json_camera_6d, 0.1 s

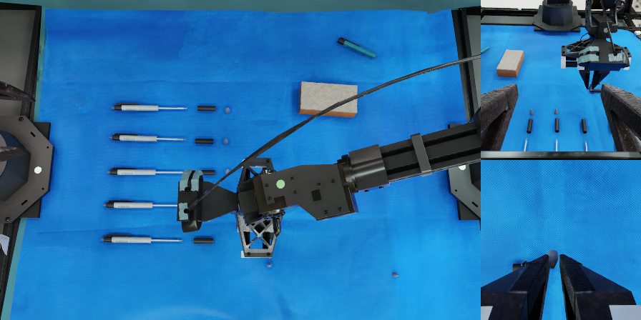R 21 92 715, -8 24 97, 1 -97 24, 7. L -269 -45 503, 100 4 6, -2 96 -27, 63. Camera 769, 1 -24 -97
{"right": {"position": [0.021, 0.092, 0.715], "rotation": [-0.997, -0.028, -0.076, 0.009, -0.970, 0.241], "gripper": 0.007}, "left": {"position": [-0.269, -0.045, 0.503], "rotation": [0.067, -0.272, -0.960, -0.018, 0.962, -0.274], "gripper": 0.063}}

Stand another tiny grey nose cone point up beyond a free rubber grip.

{"right": {"position": [-0.021, 0.079, 0.742], "rotation": [-0.997, -0.035, -0.072, 0.017, -0.971, 0.238], "gripper": 0.000}, "left": {"position": [-0.269, -0.045, 0.503], "rotation": [0.068, -0.270, -0.961, -0.018, 0.962, -0.272], "gripper": 0.063}}
